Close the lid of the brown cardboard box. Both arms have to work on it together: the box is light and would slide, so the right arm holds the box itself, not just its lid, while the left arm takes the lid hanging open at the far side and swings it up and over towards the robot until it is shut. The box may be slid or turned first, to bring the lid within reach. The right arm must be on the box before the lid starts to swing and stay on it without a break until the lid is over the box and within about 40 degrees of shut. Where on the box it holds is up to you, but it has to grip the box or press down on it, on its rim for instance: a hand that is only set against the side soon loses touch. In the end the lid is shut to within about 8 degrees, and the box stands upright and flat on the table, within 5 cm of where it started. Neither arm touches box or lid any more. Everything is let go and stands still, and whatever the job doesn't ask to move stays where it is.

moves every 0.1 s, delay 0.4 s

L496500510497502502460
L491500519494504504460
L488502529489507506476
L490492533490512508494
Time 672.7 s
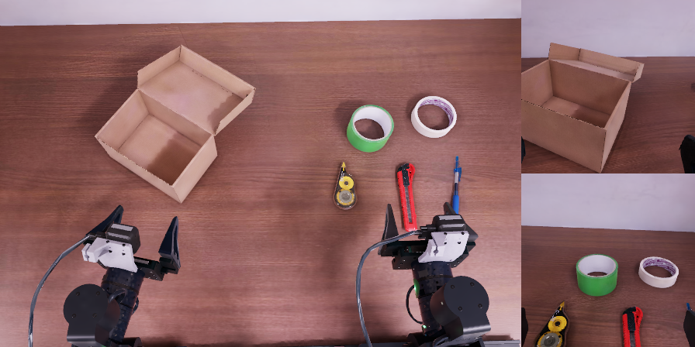C569 R567682302498515599600497503094 L456683300522514597597491479094

L493481532495513508500
L493481534497514510500
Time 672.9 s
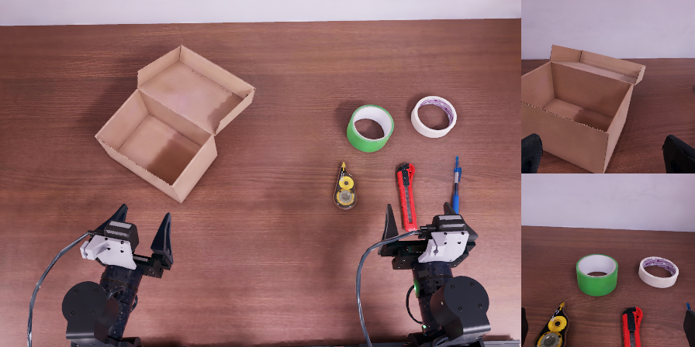C569 R567682302498515599600497503094 L454684302521516597598491480064

L491482537497515510500
L489480536498513510500
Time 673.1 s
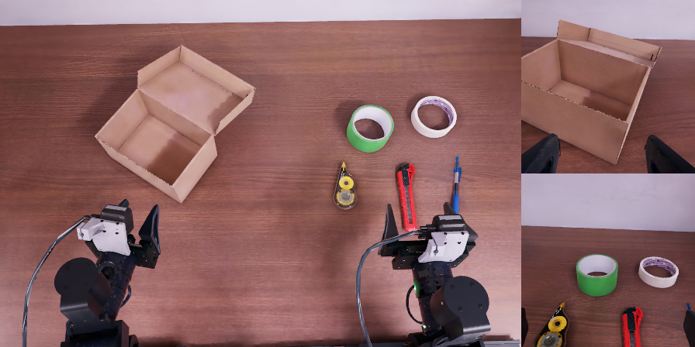C569 R567682302498515599600497503094 L451688307521527594598489481051

L488485536497513510500
L486485538497513511500
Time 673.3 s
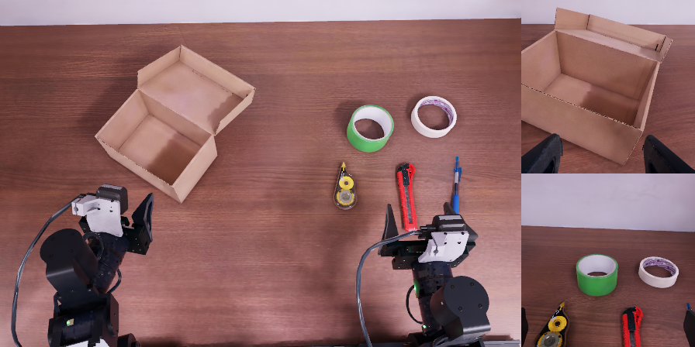C569 R567682302498515599600497503094 L449688312525536590597489478050

L485485538497512511500
L484487539497512511500
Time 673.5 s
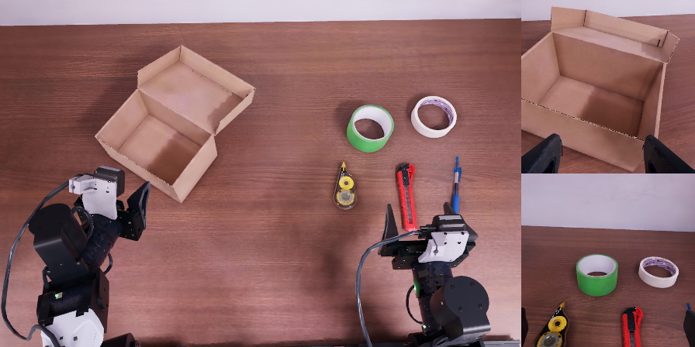C569 R567682302498515599600497503094 L447688317528542586596491473050

L483489541497512511500
L483490539498511510500
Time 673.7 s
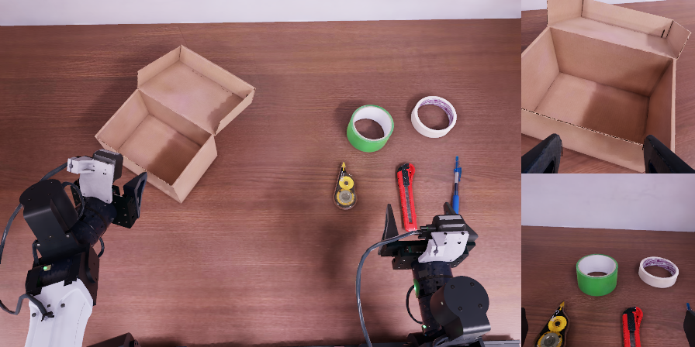C569 R567682302498515599600497503094 L445689322532549581595491469050

L481492539497511510500
L481493539497511510500
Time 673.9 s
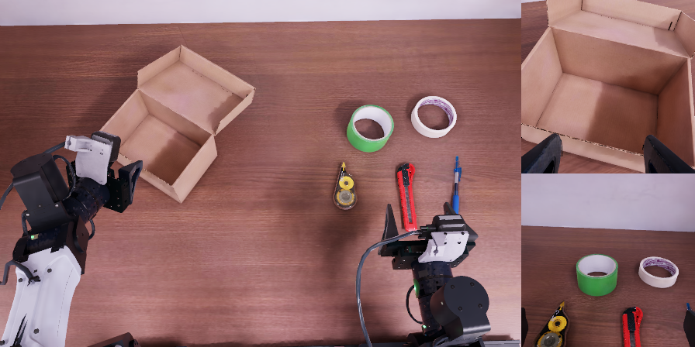C569 R567682302498515599600497503094 L443689328534555576593492464050

L480493539498510510500
L484493528501507509500
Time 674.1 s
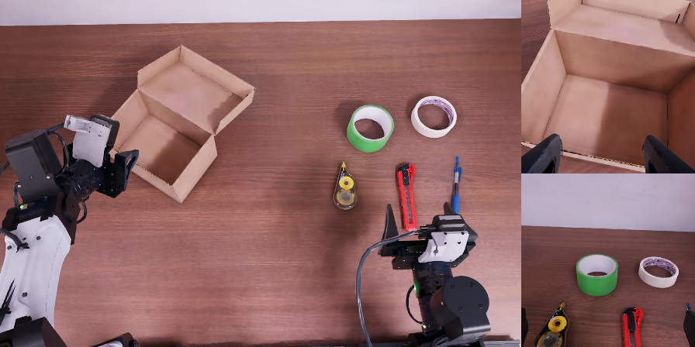C569 R567682302498515599600497503094 L440690334536561571591493460050

L486493524501506508500
L487495522500506507500
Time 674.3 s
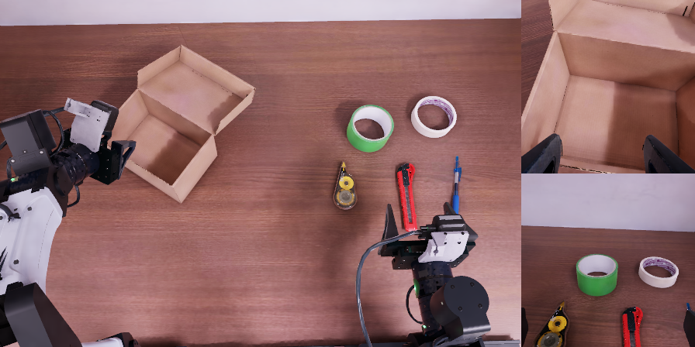C569 R567682302498515599600497503094 L438691339537566565589493456050

L487496523500505506500
L488497520500505506500
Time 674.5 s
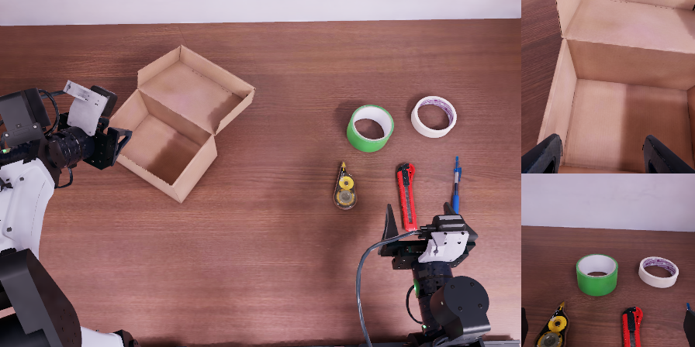C569 R567682302498515599600497503094 L436691344538570561588494452050

L490495517500504505500
L491494517501504505500
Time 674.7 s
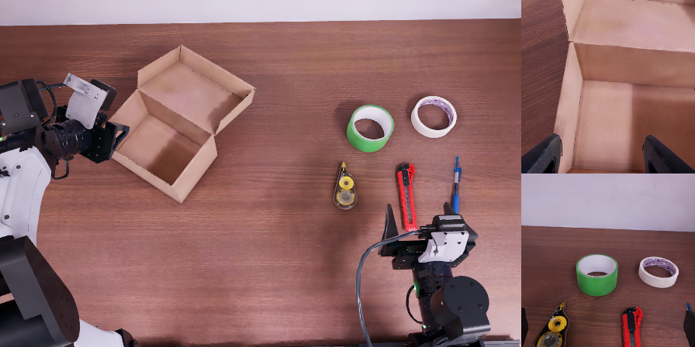C569 R567682302498515599600497503094 L435691346538572558586495450050

L492495516501504504500
L492496516501504504500
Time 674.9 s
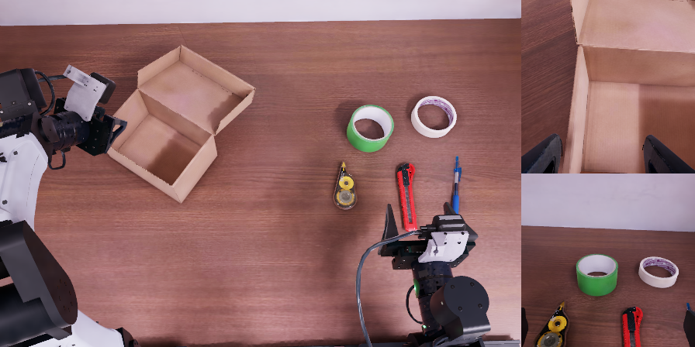C569 R567682302498515599600497503094 L433692349538574556586495448050

L493496515501504504500
L494496513502503503500
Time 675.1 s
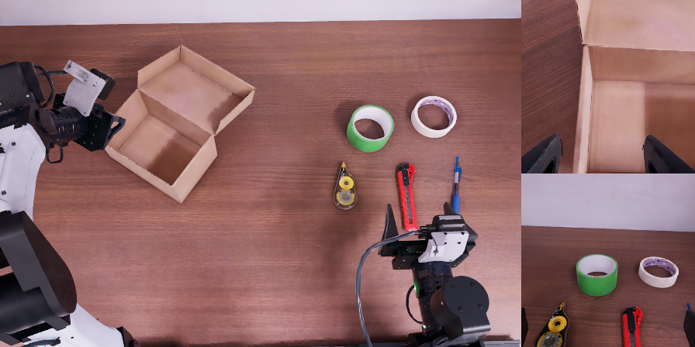C569 R567682302498515599600497503094 L432692350537576554585495447050

L495495511503502503500
L496495508503502502500
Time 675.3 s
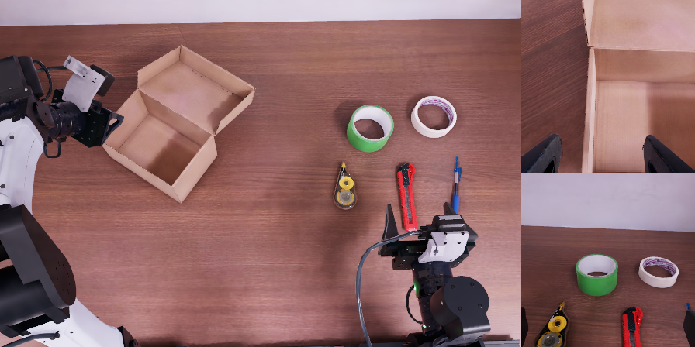C569 R567682302498515599600497503094 L432692352537577552584496446050

L497494508503502502500
L497494508503502502500
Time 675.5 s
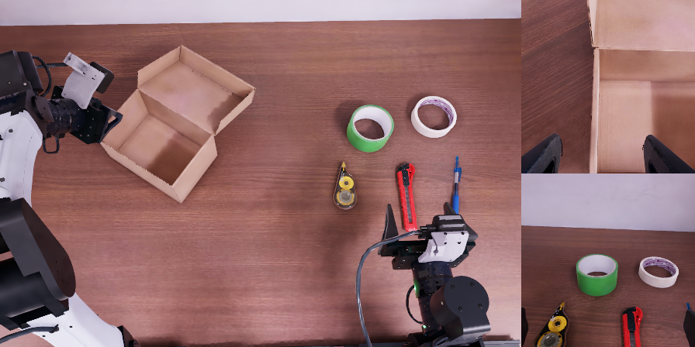C569 R567682302498515599600497503094 L431693353537578551584496446050

L497494508503502501500
L498496505
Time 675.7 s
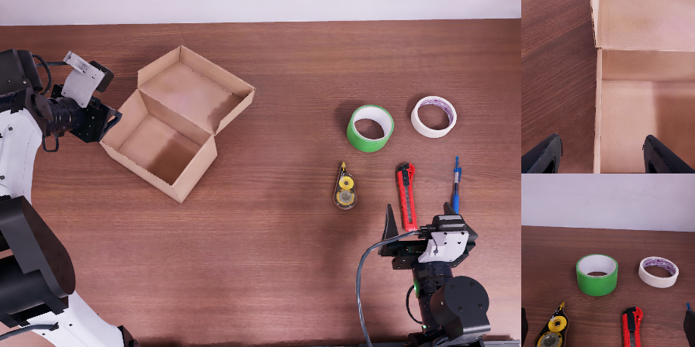C569 R567682302498515599600497503094 L430693354537578551584496445050

L500498503
hold
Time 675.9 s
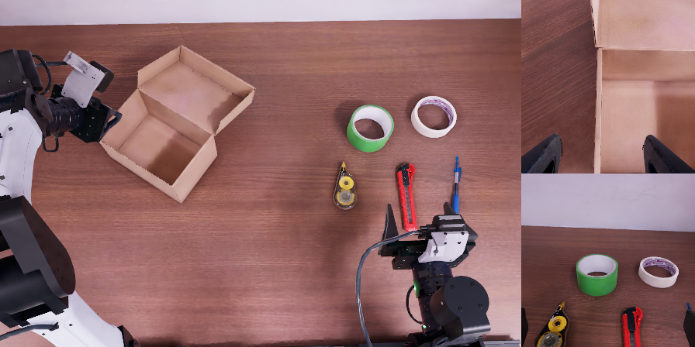C569 R567682302498515599600497503094 L430693354536578551584497445050

hold
hold
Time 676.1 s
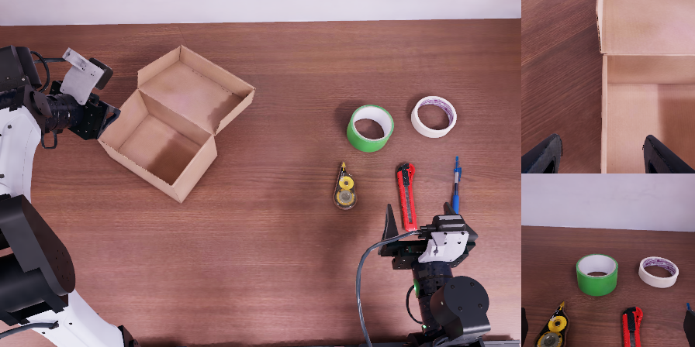C569 R567682302498515599600497503094 L430692355536578552583498444050

hold
L506508509
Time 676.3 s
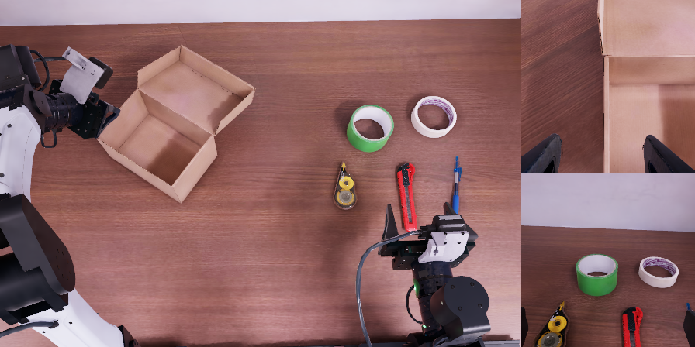C569 R567682302498515599600497503094 L430692355536577552583499444050

L510515516500499500500
L511519520
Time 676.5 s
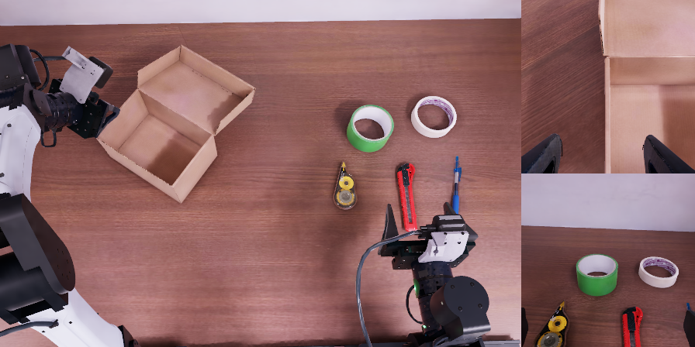C569 R567682302498515599600497503094 L430692356536577552583499444050

L511519513
L506516508
L501515503
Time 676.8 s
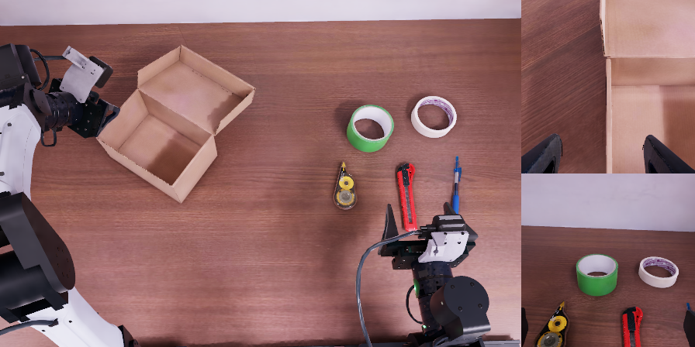C569 R567682302498515599600497503094 L430693357536577552583500444050

L502518499498498501500
L503521496497498501500
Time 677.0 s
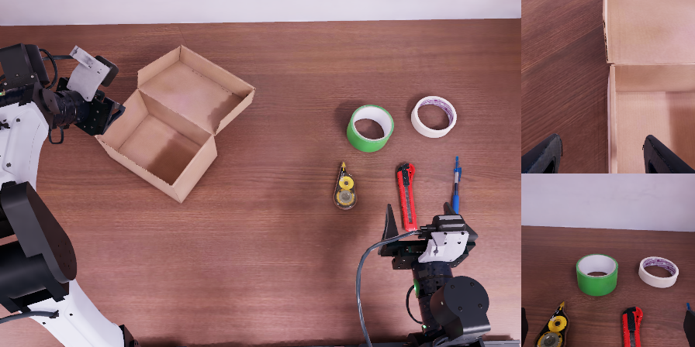C569 R567682302498515599600497503094 L431697360537577552582499443050

L503523494496498500500
L504522494496498500500
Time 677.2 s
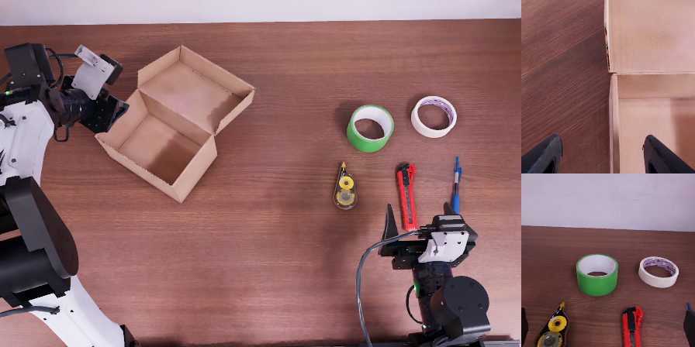C569 R567682302498515599600497503094 L432697362536576554582500443050

L504522494496498500500
L504521494496498500500
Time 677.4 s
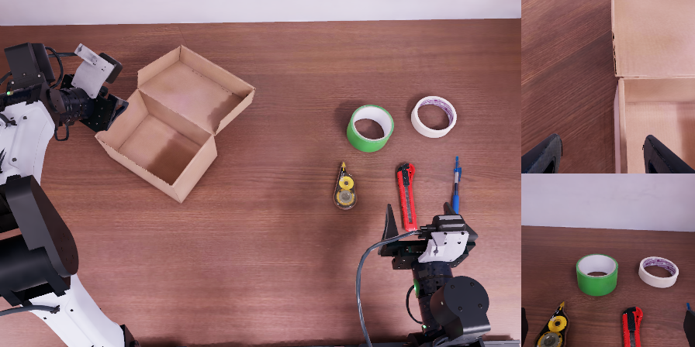C569 R567682302498515599600497503094 L431698363536576555583502444050

L505518494496498500500
L505515494496498500500
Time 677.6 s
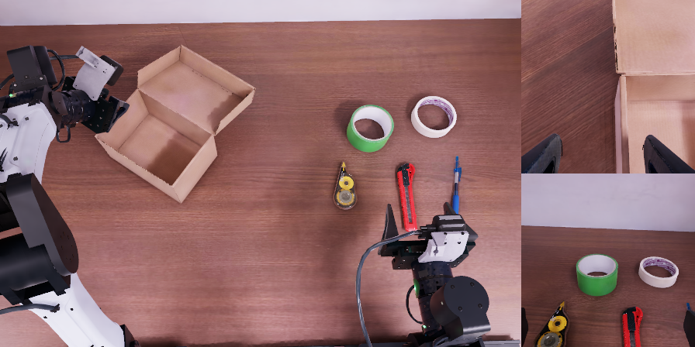C569 R567682302498515599600497503094 L431700363536576555583502444050

L505513494497498500500
L504512495497499500500
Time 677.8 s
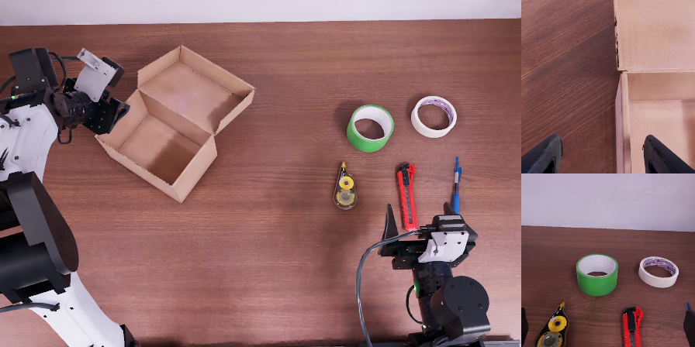C569 R567682302498515599600497503094 L431701363536576555583502444050

L504512494496499500500
L504511494496499500500
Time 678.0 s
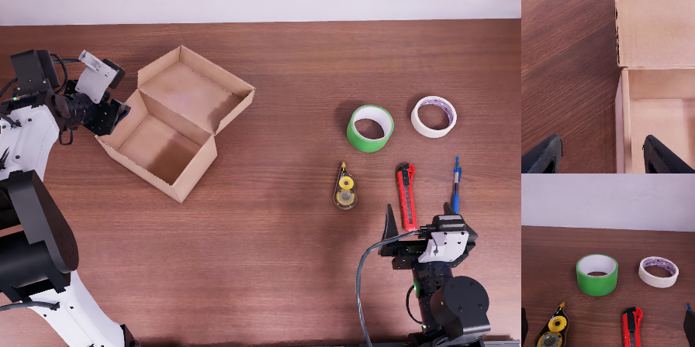C569 R567682302498515599600497503094 L431702363535576554583502444050

L504510494497499500500
L502507496
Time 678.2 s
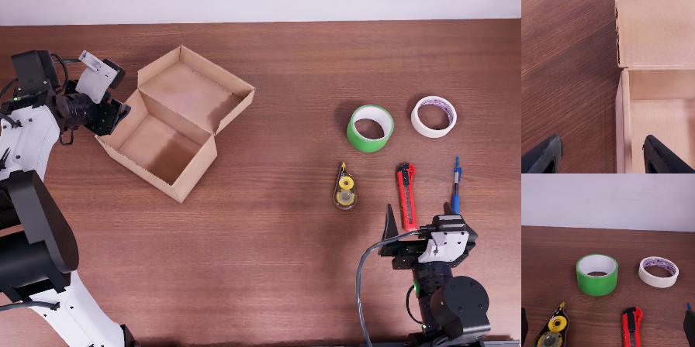C569 R567682302498515599600497503094 L431703363535576555583502444050

L501503499
hold
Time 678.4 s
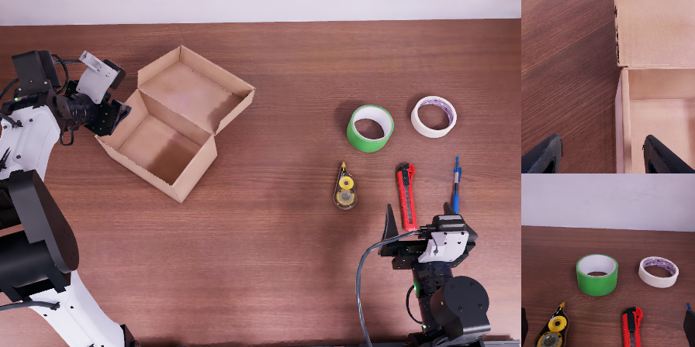C569 R567682302498515599600497503094 L432703362535576554583501444050

hold
L500499500500500500460
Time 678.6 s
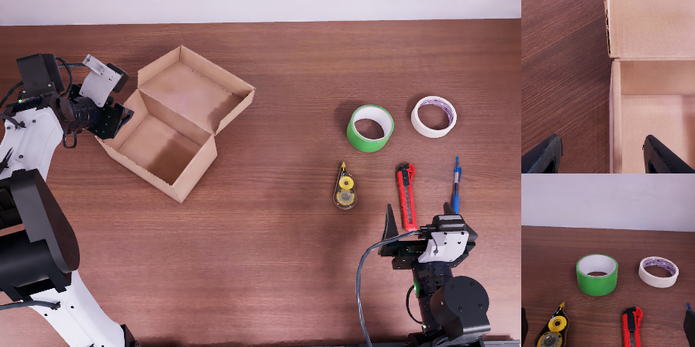C569 R567682302498515599600497503094 L432705361535577553583500444050

L500499500500500500460
L500499501500500500471
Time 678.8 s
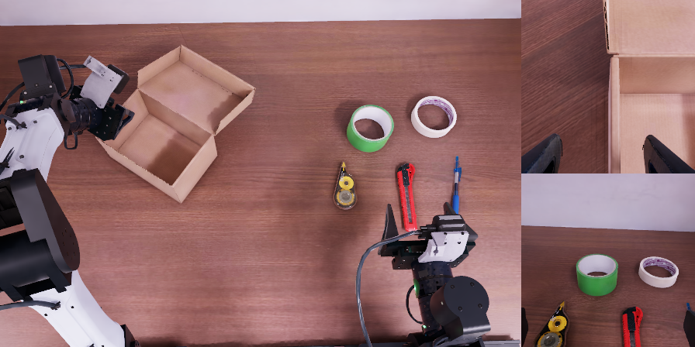C569 R567682302498515599600497503094 L432706361535578553583500445050

L500499500500500500489
L499499500500500500495
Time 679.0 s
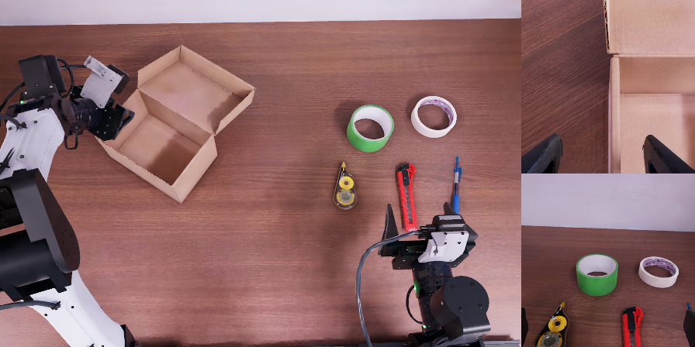C569 R567682302498515599600497503094 L432706361535578553584500445040

L499499500500500500495
L499499500500500500495
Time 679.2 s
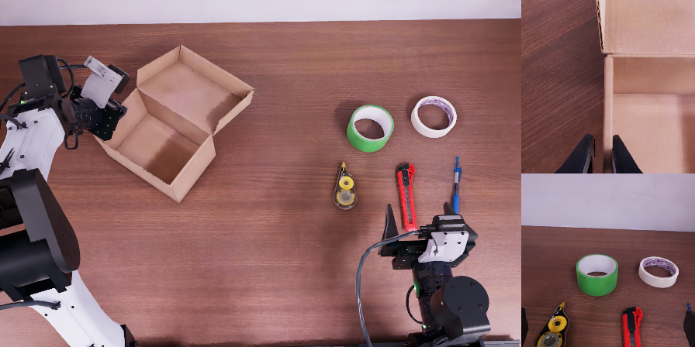C569 R567682302498515599600497503094 L433706361535578553583500445008

L499493500500499500495
L498488500
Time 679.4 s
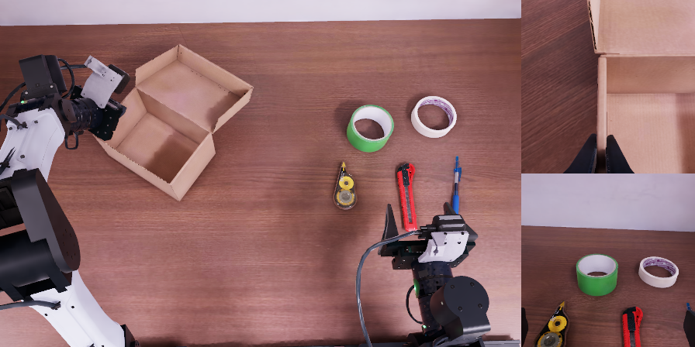C569 R567682302498515599600497503094 L433706361535578552583500445005

L495486496500493500495
L492484494501487501495
L488485487501480501495
L486485484501475501495
L486485483501472501495
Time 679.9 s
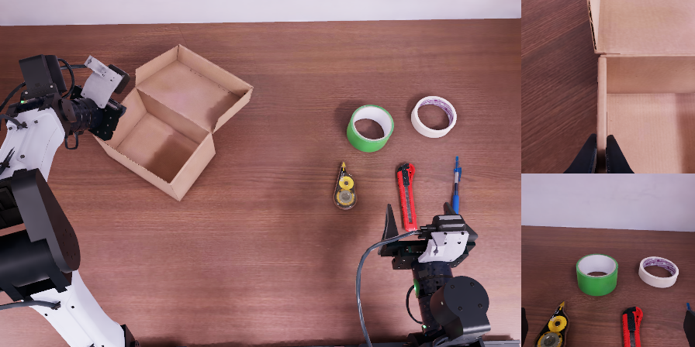C569 R567682302498515599600497503094 L433706361535578552584499445005

L486485482501471500495
L488485482501471500495
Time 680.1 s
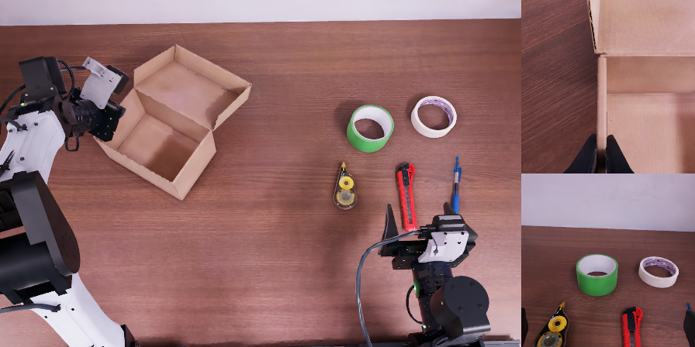C569 R567682302498515599600497503094 L432706360532578554587499450005

L489485483502472500495
L491486488502478500495
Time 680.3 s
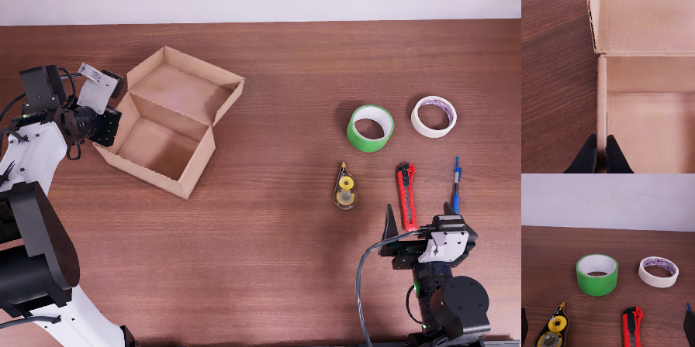C569 R567682302498515599600497503094 L430706357525578557592500460005

L491487490503481500495
L492487492503483501495
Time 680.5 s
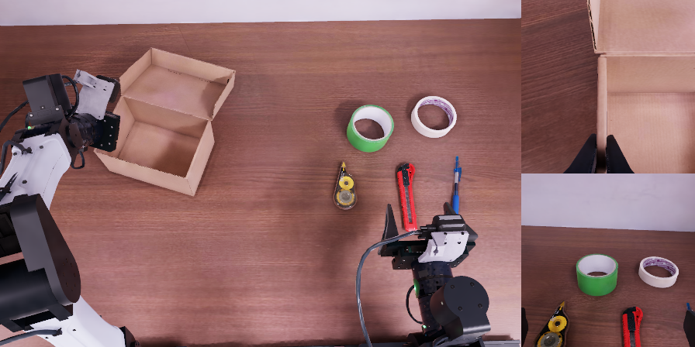C569 R567682302498515599600497503094 L429705354517579559596500473005

L494487493503486501496
L494490496503490501496
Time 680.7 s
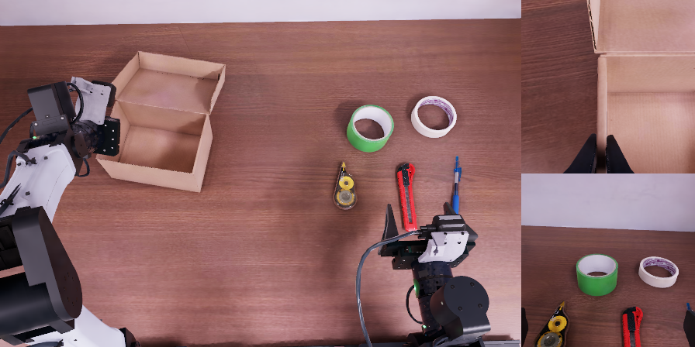C569 R567682302498515599600497503094 L428705351509580560599500485005

L495493498503494501496
L495496499503496502496
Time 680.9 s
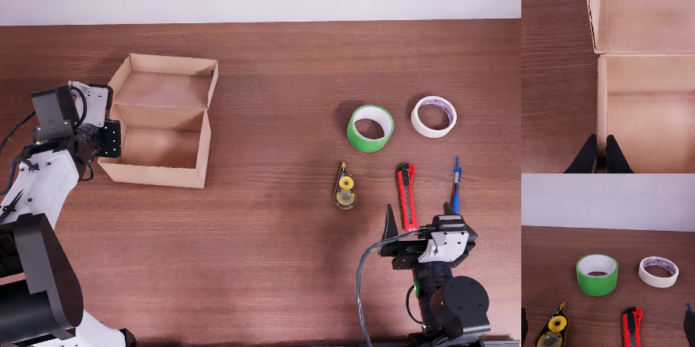C569 R567682302498515599600497503094 L427705349505580560600499493005

L495499499503496502496
L496498498502497502496
